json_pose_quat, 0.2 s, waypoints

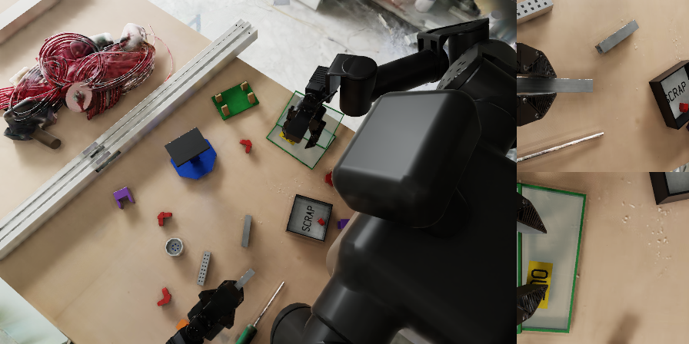R 271 -185 14, -3 20 -98, 99 16 0, 60. L 147 270 56, -5 -50 -87, -99 11 -1, 18. Camera 137 185 964, 17 -22 -96, -79 -62 0
{"right": {"position": [0.271, -0.185, 0.014], "rotation": [0.076, -0.645, -0.757, -0.068], "gripper": 0.060}, "left": {"position": [0.147, 0.270, 0.056], "rotation": [0.191, 0.642, -0.722, 0.174], "gripper": 0.018}}

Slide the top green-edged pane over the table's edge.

{"right": {"position": [0.272, -0.191, 0.014], "rotation": [0.076, -0.644, -0.758, -0.067]}, "left": {"rotation": [0.194, 0.640, -0.723, 0.174], "gripper": 0.000}}
